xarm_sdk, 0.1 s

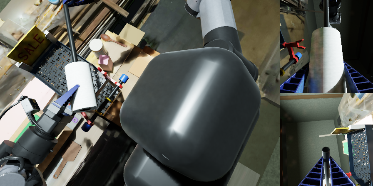R 534 -194 460, 51 85 -13, -11 -8 -99, 14. L 323 32 459, 0 -100 -7, -7 -7 100, 76. Camera 113 25 950, 10 -16 -98, -86 -51 0
right.set_servo_cartesian([533.7, -194.0, 460.0, -97.4, 2.8, -31.4])
right.set_gripper_position(119)
left.set_servo_cartesian([322.8, 32.0, 458.9, 93.8, -3.9, -0.4])
left.set_gripper_position(623)

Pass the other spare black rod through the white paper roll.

right.set_servo_cartesian([529.7, -192.2, 458.6, -97.4, 2.6, -31.3])
right.set_gripper_position(0)
left.set_servo_cartesian([323.0, 32.1, 458.7, 93.8, -3.9, -0.5])
left.set_gripper_position(289)
